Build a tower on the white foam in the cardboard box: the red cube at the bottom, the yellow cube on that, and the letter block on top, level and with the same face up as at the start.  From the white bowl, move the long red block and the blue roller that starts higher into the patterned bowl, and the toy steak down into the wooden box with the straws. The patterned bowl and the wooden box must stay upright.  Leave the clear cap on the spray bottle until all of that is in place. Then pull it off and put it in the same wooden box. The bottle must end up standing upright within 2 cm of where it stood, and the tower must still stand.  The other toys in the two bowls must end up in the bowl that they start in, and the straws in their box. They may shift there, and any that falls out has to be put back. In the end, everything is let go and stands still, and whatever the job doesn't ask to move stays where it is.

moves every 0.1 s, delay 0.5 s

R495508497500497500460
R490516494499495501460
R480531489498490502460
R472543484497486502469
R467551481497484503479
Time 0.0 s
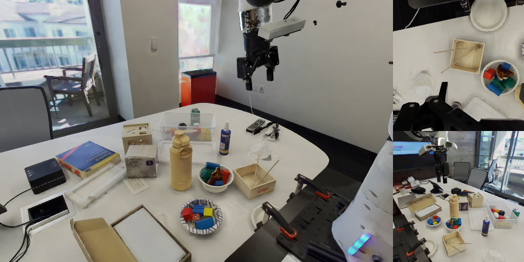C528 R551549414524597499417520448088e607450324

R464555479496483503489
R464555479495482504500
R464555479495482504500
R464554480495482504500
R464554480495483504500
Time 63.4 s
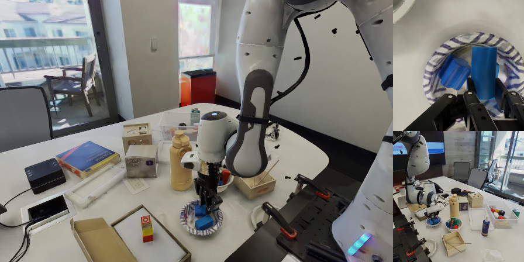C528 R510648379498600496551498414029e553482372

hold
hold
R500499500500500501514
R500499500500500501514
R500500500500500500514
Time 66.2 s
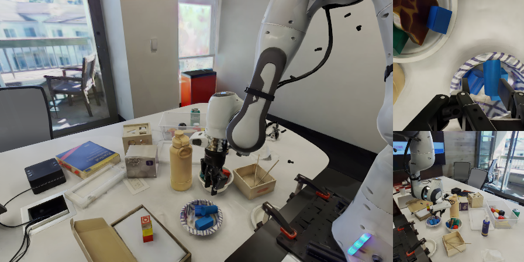C528 R519635398494599489544493410042e577475383

R505507536490505505500
R496529520492503504500
R491546509494501504500
R490548501495500503500
R490544500497499502500
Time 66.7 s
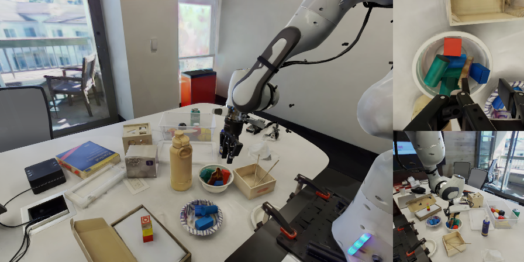C528 R534624427489598481533486407042e599475389

R491530502
R492518504
R494510506
R495506506502498499500
R496505505502498499500
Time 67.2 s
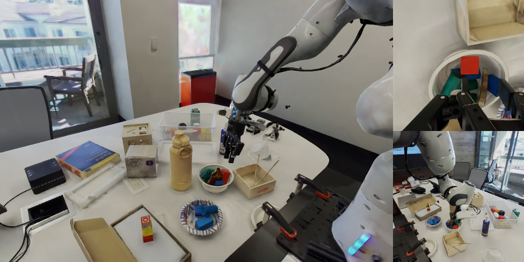C528 R535635431485595474530480407042e603483396

R497505503
R498503501
R499502500
hold
hold
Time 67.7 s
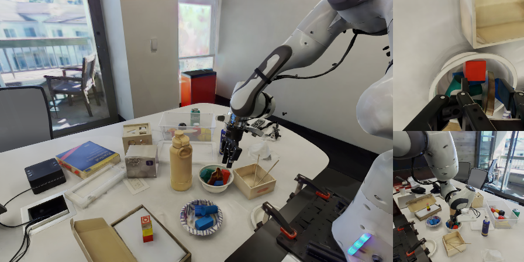C528 R534639431485595474531480407042e602488399

hold
hold
hold
R497505499499502499500
R495511498498503498500
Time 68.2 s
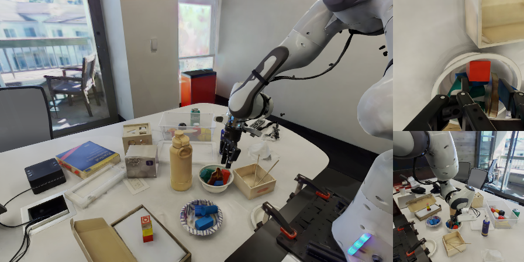C528 R533640432486596475532480407042e600488400

R494515497498503498500
R494517496498503498500
R494516496499503499500
R495515497499503499500
R496514497499503499500
R497514497500503499500
R498510497500503499500
R499506497
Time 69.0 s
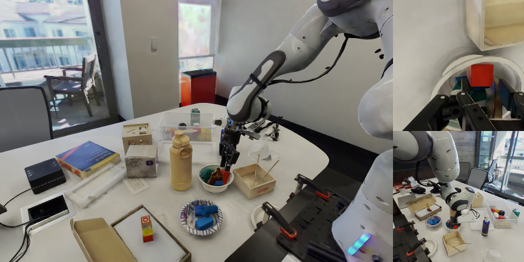C528 R532644431486595473532479408042e598491401

R499502499
hold
hold
hold
hold
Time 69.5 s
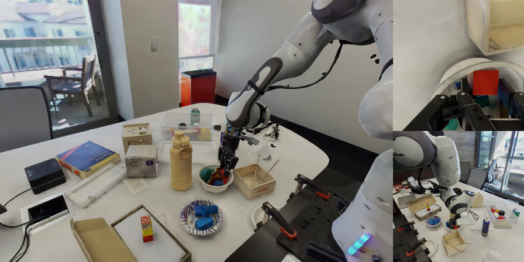C528 R532649429485595473531478407042e597495403

hold
hold
R502499500
R502499500
R502499500
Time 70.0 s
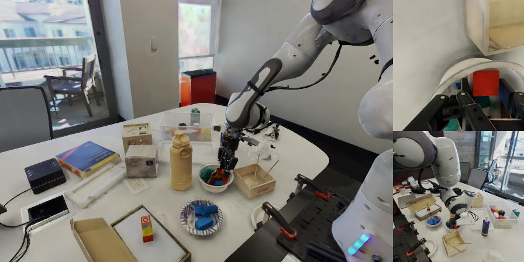C528 R531649429485595473529478407042e597495403

R502499500
hold
hold
hold
R501498500500500500460
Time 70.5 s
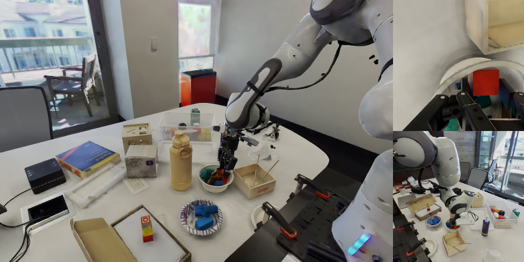C528 R531649429486595473529478407042e596495403

R501498500500500500460
R501498500500500500461
R501499499500500500471
R501499499500500500471
R501499499500500500471
hold
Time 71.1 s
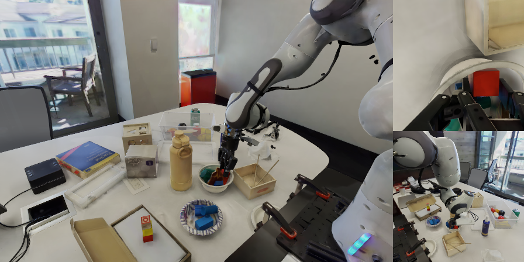C528 R531649429486595473529478407030e596495403

hold
hold
hold
hold
hold
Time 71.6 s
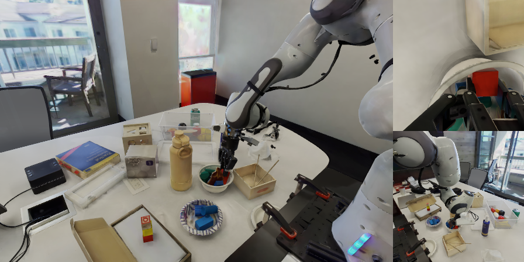C528 R532649429486595474529478407030e597494403

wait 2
R503492499
R507484498
R508476499
R508469500
R509454500
R511442498
R512434496
R512431493497499500490
R502445483499495499490
R492459474501492499490
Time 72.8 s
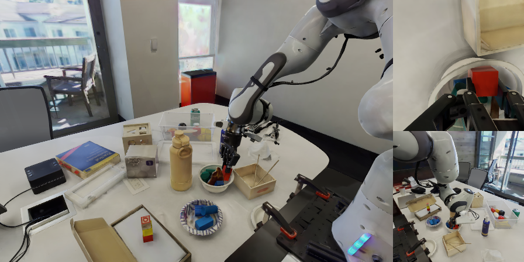C528 R535640431486596476528480406030e600486398

R475479454504487498490
R463493440506485497490
R454502431509483496490
R449506428511482495490
R450507429513481495490
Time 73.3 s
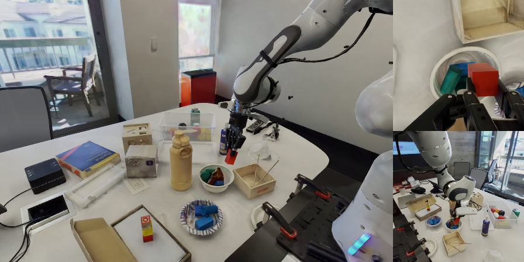C528 R537622431488597478529482406030e602475389

R451507433514482495490
R452508437514482495490
R453509440514482495490
R459516452512485496490
R465524463510487497490
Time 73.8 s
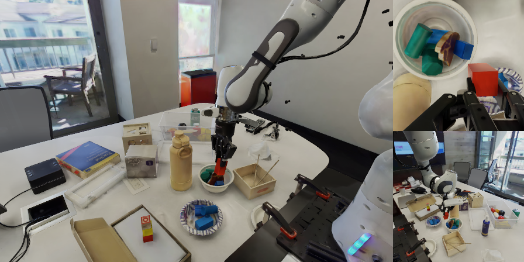C528 R520622405497599485548489413030e589469380

R473537479507492498490
R478550489503496499490
R484552497
R488549501
R489536503
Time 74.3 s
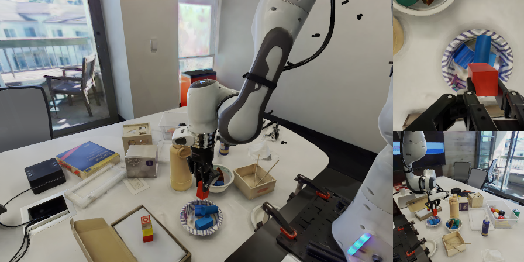C528 R505626380505600502567499426030e569470372

R489523504
R489514503
R489509503
R491507502
R492507502
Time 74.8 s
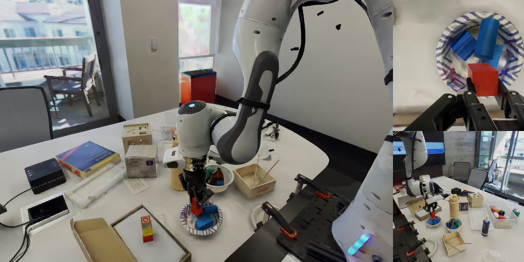C528 R502639376506600505569500428030e558476371

R493507501
R496506501
R498505500
R500502501
hold
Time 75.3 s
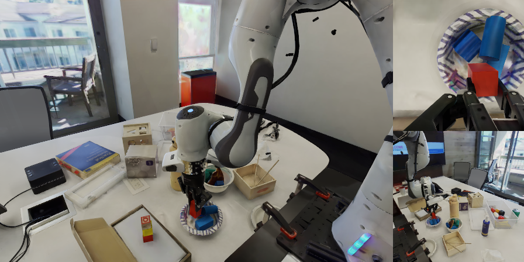C528 R500641377505600505569500428030e556479373

hold
R500498500
R501498500
R501498500
R501498500
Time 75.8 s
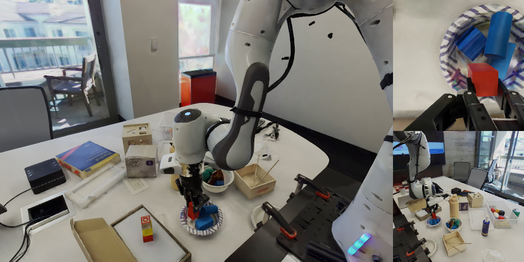C528 R499643377506600505569500428030e555481374

R501498500
R501498500
R501498500
R498503500493500507490
R496509501486500515490
R499513501487500513490
R503517501490500508490
R501517496494499504490
R496515492496498503490
R495511493498497502490
R496508497499498502490
R496506499
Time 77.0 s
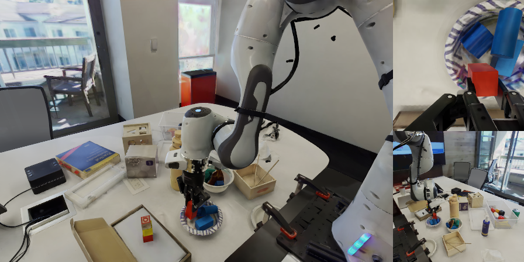C528 R499645379495600497568501426030e557483378

R497505500
R497505500
R497505500
R497504500
R498504500
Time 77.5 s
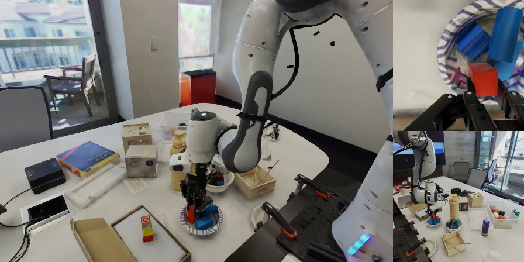C528 R499647377494600494568500427030e557486381

R499502500
hold
hold
hold
hold
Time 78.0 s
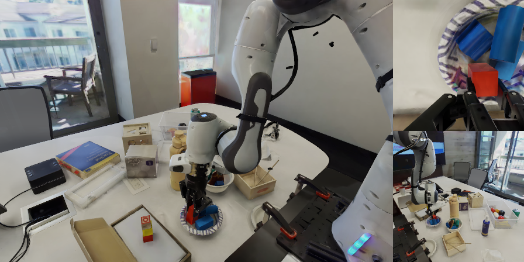C528 R499648377493600494568500427030e557487381

R500499500500499500514
R500499500500499500509
R500499500500500500509
hold
hold
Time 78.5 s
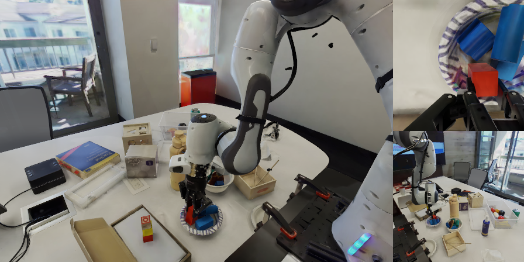C528 R498649377493600494569501427030e556488382

hold
hold
hold
hold
hold
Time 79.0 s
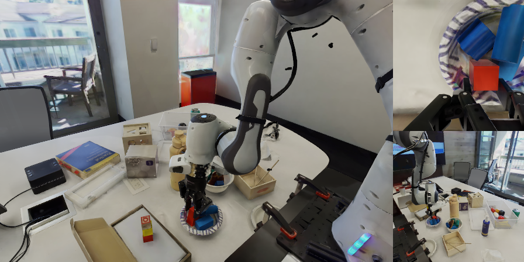C528 R498648377492600494569501428038e558487382

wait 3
R503487501
R504475501
R508467508498502499500
R514463515497503498500
R526467535492508496500
R536472550488512495500
R544476564484515495500
R546478570481517495500
R543478572480518496500
R536479570478519497500
R527482561479517498500
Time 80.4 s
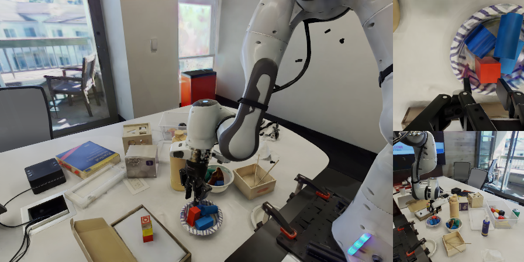C528 R501638386493599489563496423038e571482386

R520485554480515499500
R510493537483512500500
R503500525485510501500
R496510507488506502500
R494518496491503502500
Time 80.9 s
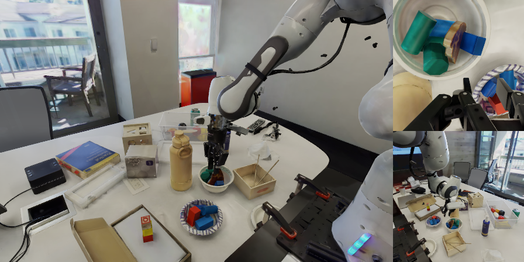C528 R521629417495596472541476412038e595482395

R494516492493501502500
R496511493495500501500
R496505497496500501500
R497501500
R497500500
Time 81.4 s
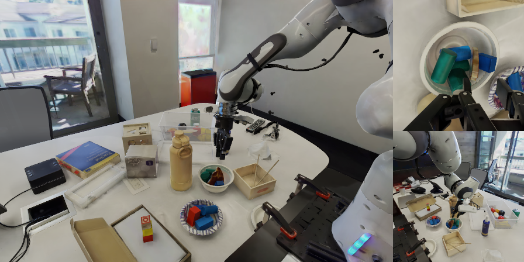C528 R526629428492592461529464411038e602488400

R498500499
R498500498
R498501498
R499501499
hold
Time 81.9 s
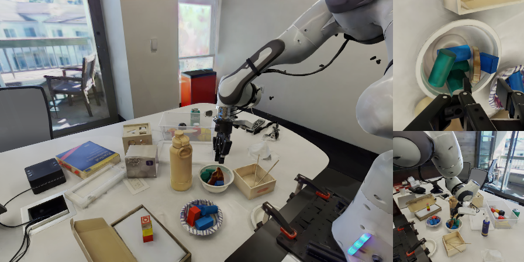C528 R525631427491590458528462412038e602492402

hold
hold
hold
hold
R500506501496498499500
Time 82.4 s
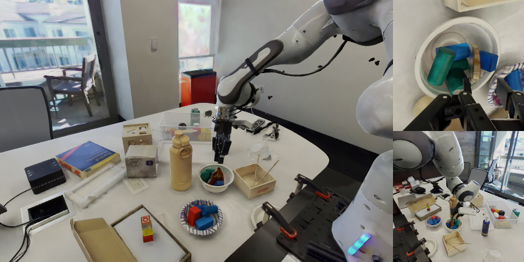C528 R525632427491589456529460413038e601493402

R499514502492496498500
R497518500493496498500
R495521498496498499500
R495521494
R497519493
R498517494
R498517496
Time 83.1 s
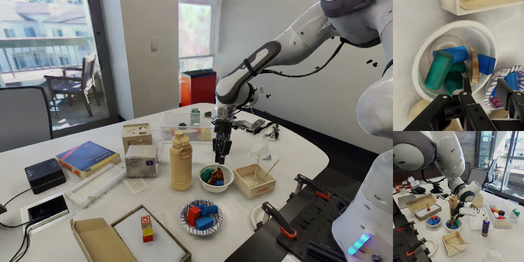C528 R526633427494587452531455416038e600495403

R497517496
R497518496
R498514497
R500510499503500501500
R500506501503500501500
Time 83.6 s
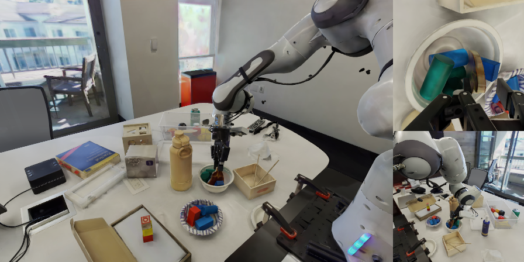C528 R525640423495585448531452418038e598501406

R501504503503500501500
R500503503504500501500
R500503503504500501500
R500503502503500501500
R502503501
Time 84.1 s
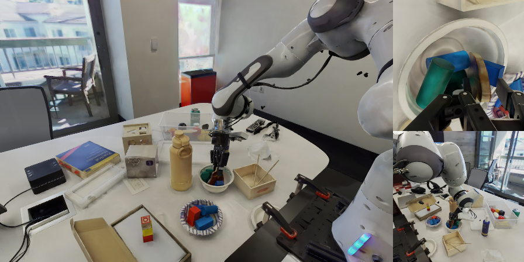C528 R524643421495585447531451418038e597503407

R502502500
R502501500
hold
hold
hold
R499498499
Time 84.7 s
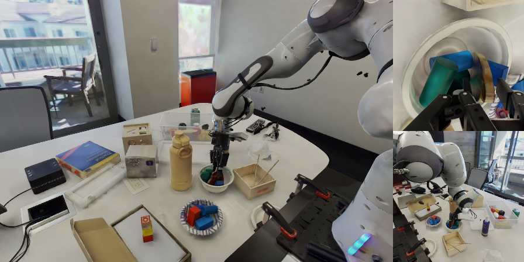C528 R524644422494586449532454417038e597503407

R498498499
R498498499
R498498499
R499499499
hold
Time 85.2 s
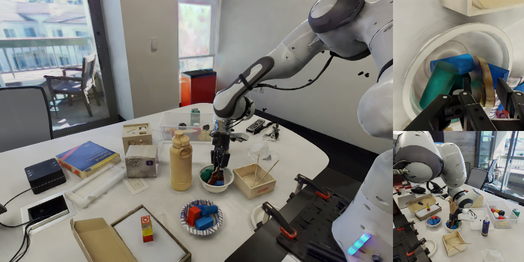C528 R525645422494586450532454417038e598503407

hold
hold
R500500500500500500462
R500500500500500500462
R500500500500500500464
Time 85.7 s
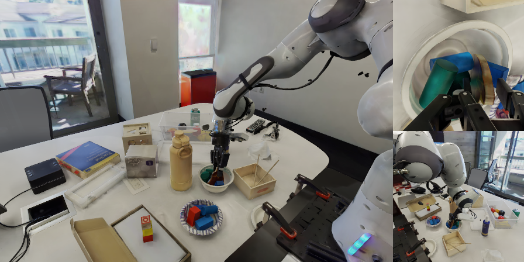C528 R524644421494586450531454417038e598503407

R500500500500500500474
R500500500500500500485
R500500500500500500489
R500500500500500500489
R500500500500500500489
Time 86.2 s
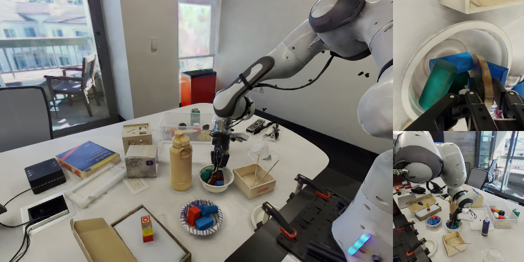C528 R524644421494586450531454417016e598503407

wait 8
R502492502
R503484504
R504476508
R506470510
R506468512
R506468512
R510467514497505496490
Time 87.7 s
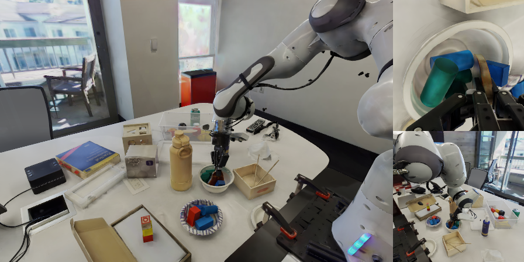C528 R524643422493586450531454417012e599502406

R515466516495510493490
R528469511491525487490
R539472505488536482490
R548477500487544479490
R553479496486547477490
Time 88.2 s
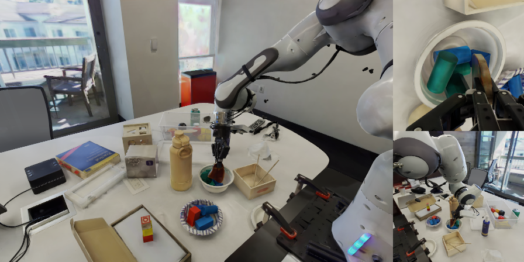C528 R525635427493587452530456416012e601498405

R554479492486549476490
R554478491486549476490
R545483491487544478490
R537489492489538481490
R522500493492525487490
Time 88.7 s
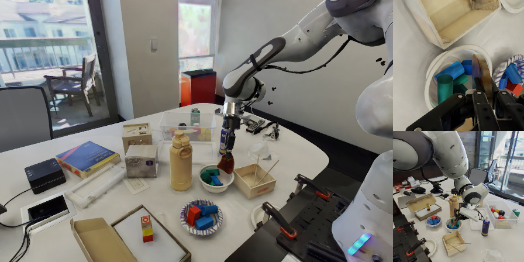C528 R541628431487582445476443421012e606491401

R511509494495514493490
R502507497498507497490
R497504500499505499490
R495501501499503500490
R494500502
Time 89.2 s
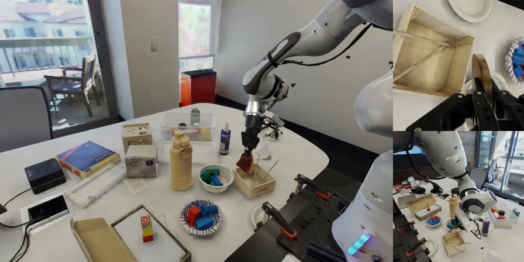C528 R556626429480579442432446450011e611485397

R494500502
R494500502
R496500503
R497500504
R499499504
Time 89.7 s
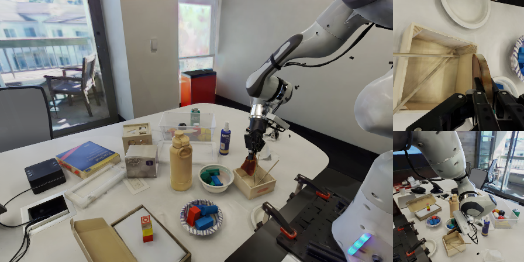C528 R558628428480579442428447454011e611485397

R500499503
R501499501
hold
hold
hold
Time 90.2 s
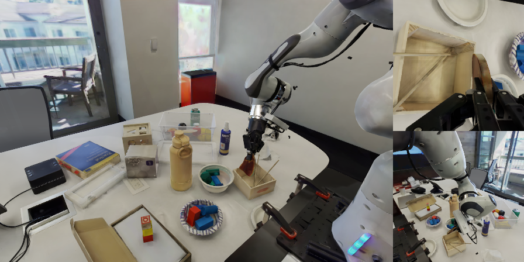C528 R557628428478578442427447457011e610485398

hold
hold
hold
hold
hold
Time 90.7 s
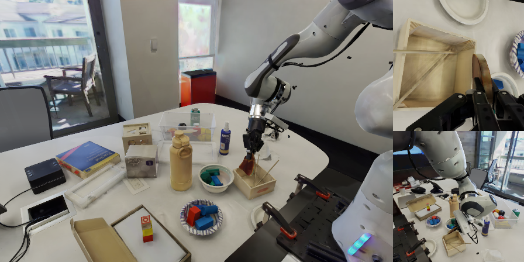C528 R557628429478578442427447456011e609485398

hold
R499507502
R498515506
R497524508
R496532510
R496537508
R497540507
R498536507
R498531507
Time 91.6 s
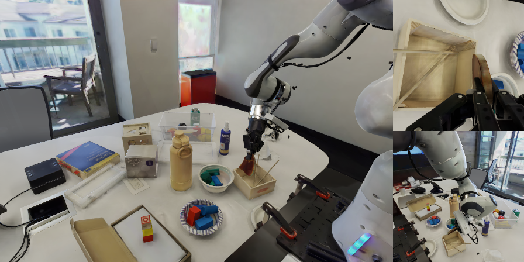C528 R557630429478578442427447456011e609487399

R499526507
R500523507503499499490
R501518506503499499490
R502514505503499498490
R502511505503498498490
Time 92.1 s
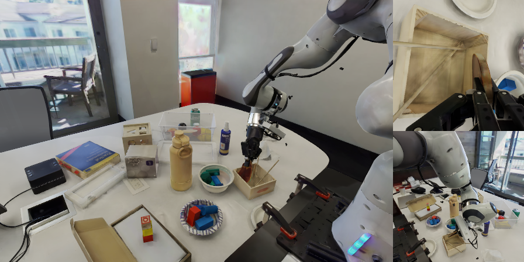C528 R556639429477576440428445458011e608494403

R502510505503498498490
R501509505503498498490
R502510505503498498490
R501508504
R500506503
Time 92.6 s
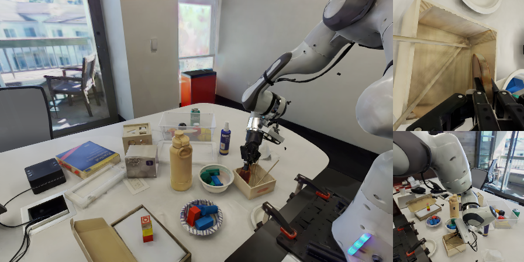C528 R556643429476576440428445459011e608498404

R500503502
hold
hold
hold
hold
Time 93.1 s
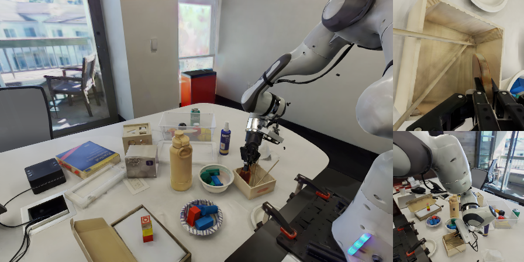C528 R556645430478578442428446456011e608498405

hold
hold
R500499499500500500516
R500499499500500500516
R500499499500500500516
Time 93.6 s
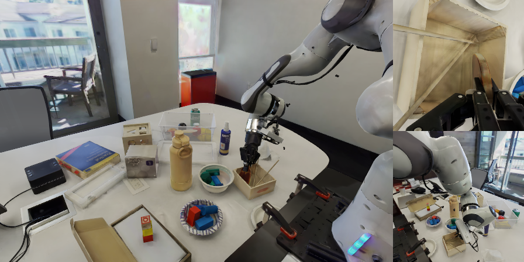C528 R556645431478578442427447456011e608499405

R500499499500500500507
hold
hold
hold
hold
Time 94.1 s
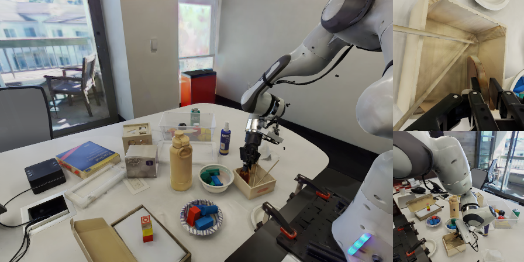C528 R556645431478578442427447456027e608499405

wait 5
R502490502
R505481505
R506476509
R506473510
R506469518499500501500
R506467526500499501500
R497462540507495500520
R488458551514491499520
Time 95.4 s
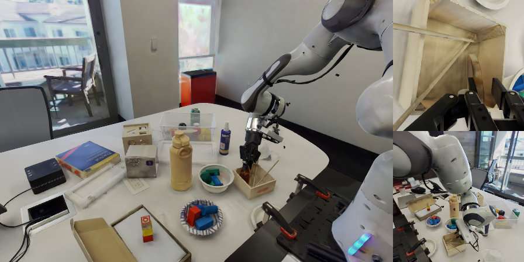C528 R557643433479579443427448455027e608497404

R480453558519487498517
R474450562522484497508
R472451565525483496500
R473452567526483496500
R476456565525485496500
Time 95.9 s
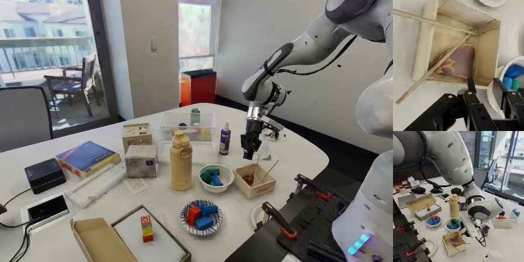C528 R557633444481584448428453449038e606491401

R480459564524486496500
R486468556521487496500
R490477550519489496500
R494494538513492497500
R497507530509494498500
